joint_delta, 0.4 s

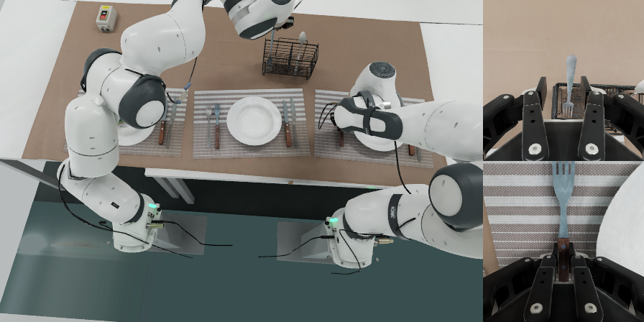R joints 15 -22 -8 -163 -5 141 14, 347 -356 27, 0 0 -100, -3 -100 0, 14. L joints -35 27 -14 -82 35 129 -60, 641 -59 206, 52 0 -86, 0 -100 0, 42. Camera -184 -3 1022, 35 2 -94, 7 -100 1

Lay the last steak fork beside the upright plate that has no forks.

R501511498489502521499486 L491560508566505489501500
